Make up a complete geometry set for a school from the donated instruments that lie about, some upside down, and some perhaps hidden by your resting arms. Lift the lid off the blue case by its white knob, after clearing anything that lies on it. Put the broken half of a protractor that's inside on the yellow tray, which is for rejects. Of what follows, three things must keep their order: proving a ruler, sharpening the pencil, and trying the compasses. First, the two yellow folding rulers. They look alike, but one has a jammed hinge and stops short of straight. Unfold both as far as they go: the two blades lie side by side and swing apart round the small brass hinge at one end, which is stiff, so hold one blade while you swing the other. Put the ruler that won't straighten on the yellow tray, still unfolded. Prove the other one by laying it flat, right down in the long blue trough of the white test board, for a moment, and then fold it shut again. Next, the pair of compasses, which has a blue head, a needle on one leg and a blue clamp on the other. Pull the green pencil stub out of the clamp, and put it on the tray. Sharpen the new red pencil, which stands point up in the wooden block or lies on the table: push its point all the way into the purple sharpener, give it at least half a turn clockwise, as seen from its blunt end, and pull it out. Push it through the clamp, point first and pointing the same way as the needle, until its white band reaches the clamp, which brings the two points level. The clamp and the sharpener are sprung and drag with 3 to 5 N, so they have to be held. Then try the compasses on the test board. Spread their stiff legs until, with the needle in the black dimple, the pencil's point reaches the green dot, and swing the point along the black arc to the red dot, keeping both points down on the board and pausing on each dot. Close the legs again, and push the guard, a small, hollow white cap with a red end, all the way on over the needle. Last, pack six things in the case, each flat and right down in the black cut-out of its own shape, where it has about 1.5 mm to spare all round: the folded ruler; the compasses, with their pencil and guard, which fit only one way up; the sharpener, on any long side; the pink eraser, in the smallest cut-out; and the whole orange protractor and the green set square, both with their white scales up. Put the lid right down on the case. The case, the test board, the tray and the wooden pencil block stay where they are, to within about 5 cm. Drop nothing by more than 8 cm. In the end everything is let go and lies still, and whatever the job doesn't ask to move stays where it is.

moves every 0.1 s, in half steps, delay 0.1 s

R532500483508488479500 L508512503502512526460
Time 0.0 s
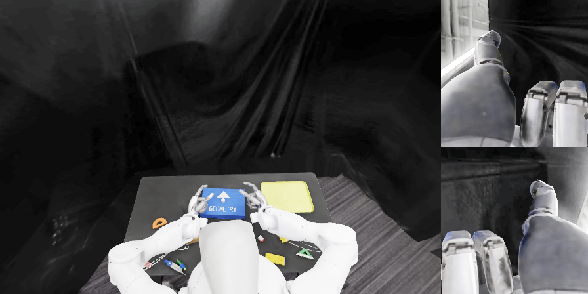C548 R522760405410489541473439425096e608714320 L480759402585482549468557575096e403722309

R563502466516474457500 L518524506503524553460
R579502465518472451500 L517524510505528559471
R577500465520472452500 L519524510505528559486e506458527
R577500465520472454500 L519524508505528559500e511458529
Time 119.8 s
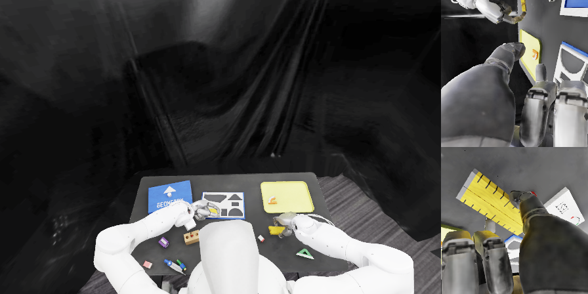C548 R568789361482597487507488401038e628695294 L491766374588535468496572569027e399698314

R421470511478536548490 L528436460443482463500
R421470511476536548490 L525442464443482461500
R421470513478534548490 L525446468443482463500
R421470513478536548490 L523454472443484463500
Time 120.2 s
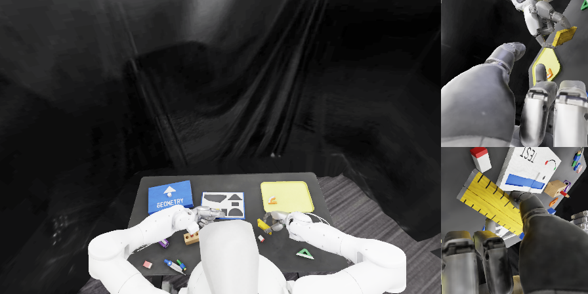C548 R550782364443580481487468406038e626697299 L497752366596494474514593533027e395699309

R421470511478536548490 L520462476445482463500
R419470509478534548490 L520472478443482463500
R419470511478534548490 L518482482443482463500
R419470511476536548490 L515494485443480465500
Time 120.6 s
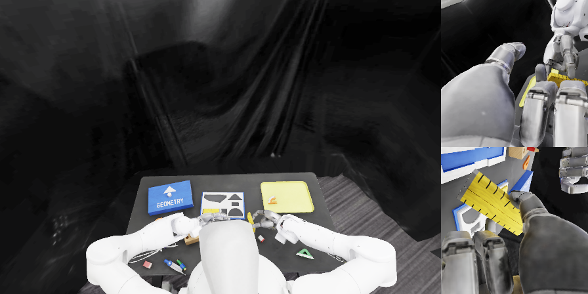C548 R533776366414550490478446419038e623702303 L501744361592460498540592495027e394703306

R419470509476536548490 L513504489443480465500
R419470509478534548490 L511518491443480465500
R419470509478536548490 L509528493443478465500
R453484504488520527490 L507544493443476465500
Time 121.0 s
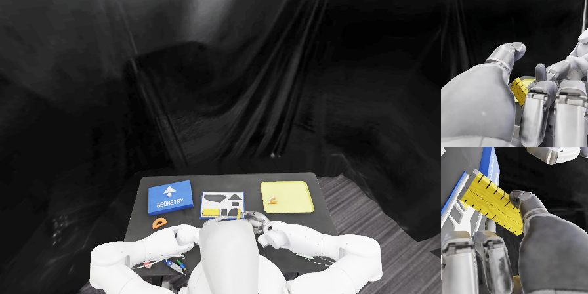C548 R515769369402515510482424437038e619710308 L504746358575443533566568467027e394710304

R488496499497502506490 L505556492443476467500
L503570492441476469500
L501582492441474469500
L499592488443474469500
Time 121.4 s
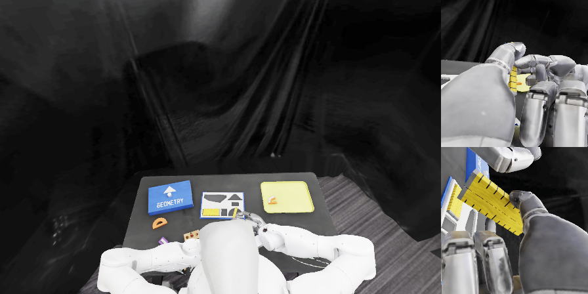C548 R512768369401508514485421440038e617714309 L504759357551450570586531460027e398721303

L497600486442474471500
L499558490467486485500
L503512494494498497500
hold
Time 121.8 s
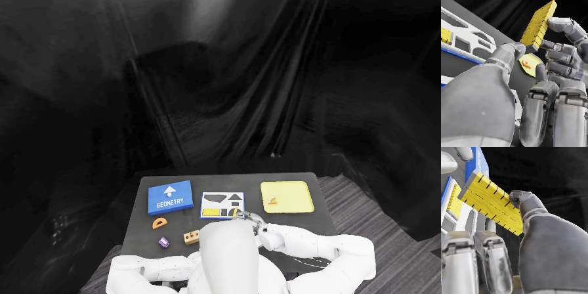C548 R512768369401508514485421440038e617714309 L504774355533468589594505467027e402730301

hold
hold
L505498516500498502500
L511496533502496504500
L513492535
